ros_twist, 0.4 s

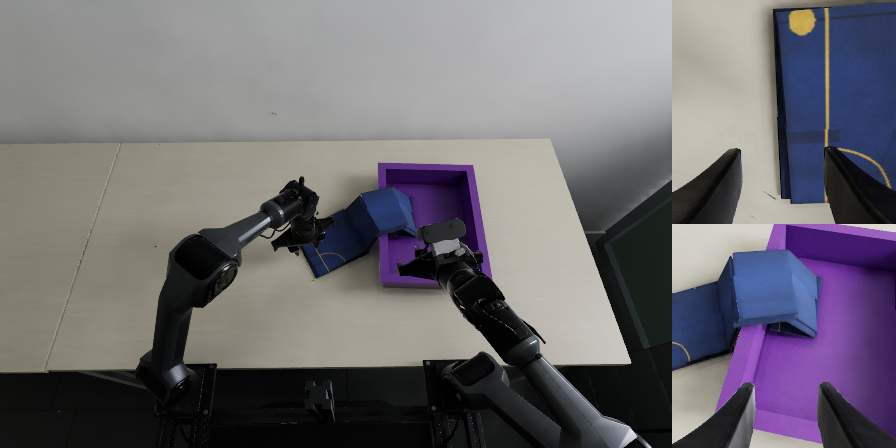R 239 -228 237, 69 11 -71, 15 -99 0, 35. L 335 44 61, -3 2 -100, 44 -90 -3, 45. Camera -102 -39 968, 49 0 -87, 0 -100 -1

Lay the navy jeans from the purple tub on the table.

right_twist: {linear: {x: 0.000, y: 0.000, z: 0.000}, angular: {x: 0.00, y: 0.00, z: 0.00}}
right_gripper: {position: 0.036}
left_twist: {linear: {x: 0.044, y: 0.018, z: -0.052}, angular: {x: 0.01, y: 0.01, z: 0.08}}
left_gripper: {position: 0.044}
